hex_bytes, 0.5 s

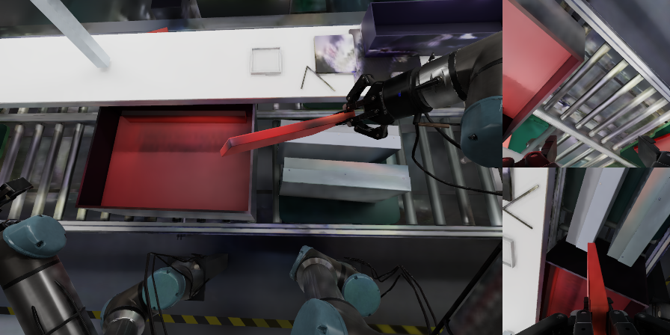R 170 498 259, -55 82 13, 23 30 -93, 15. L -654 576 104, -33 86 39, -76 0 -65, 88. Camera 1037, -6 96 28, 100 7 0

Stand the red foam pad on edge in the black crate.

436547B1C7198AD98CFFE800800800800800800000
